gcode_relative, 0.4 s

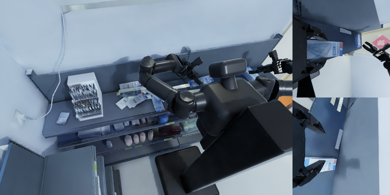R 356 -600 140, 64 20 -74, 25 -97 -5, 103. L 350 -122 140, -15 -75 -65, -99 16 4, 76. Camera -367 512 1027, 59 -14 -80, -23 -97 0

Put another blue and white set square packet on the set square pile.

T1 G91 G1 X21.7 Y187.4 Z11.6 A1.1 B4.3 C28.8 S102.7
T2 G91 G1 X0.0 Y0.0 Z0.0 A0.0 B0.0 C0.0 S62.3
